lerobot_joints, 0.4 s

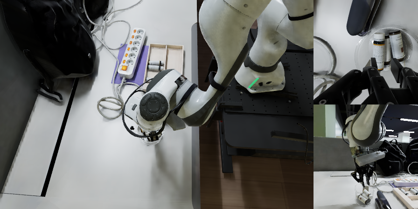R joints 41 22 -4 -128 -21 144 34, 438 286 98, 8 -23 -97, -33 91 -25, 28. Camera 383 585 875, 4 -45 -89, -100 -7 -1
{"j1.pos": 41.2, "j2.pos": 21.8, "j3.pos": -4.1, "j4.pos": -128.0, "j5.pos": -20.6, "j6.pos": 144.3, "j7.pos": 34.5, "grip.pos": 32}

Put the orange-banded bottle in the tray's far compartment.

{"j1.pos": 41.1, "j2.pos": 27.0, "j3.pos": -5.2, "j4.pos": -127.5, "j5.pos": -21.8, "j6.pos": 149.4, "j7.pos": 35.1, "grip.pos": 32}
